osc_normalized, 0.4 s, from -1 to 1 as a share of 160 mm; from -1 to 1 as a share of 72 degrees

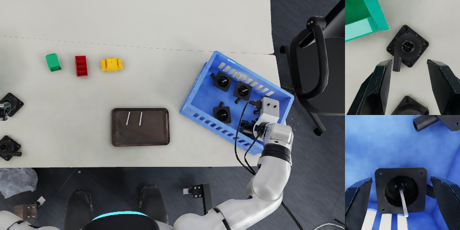R 263 -405 51, 26 -8 -96, -29 -96 0, 63. L 338 305 71, 41 -2 -91, -6 -100 0, 39. Camera 141 3 860, 20 -19 -96, -6 -98 18

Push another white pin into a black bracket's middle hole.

[0.014, 0.026, 0.272, -0.001, -0.007, 0.071, -0.53, 0.000, 0.000, 0.000, 0.000, 0.000, 0.000, 0.02]
